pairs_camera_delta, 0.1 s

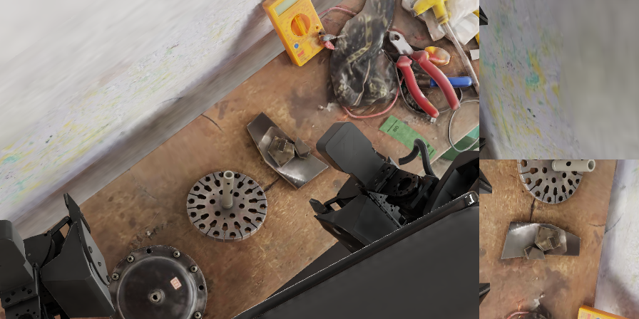R 141 32 897, -35 -14 93, 65 -75 13, 85. L -286 65 815, -33 -65 68, 93 -35 12, 105. Camera 992, 0 -18 -98

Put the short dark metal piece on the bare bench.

R: position x=-10 y=-8 z=+12 rotation rx=+0.0 ry=+0.3 rz=+2.0 grip=-1
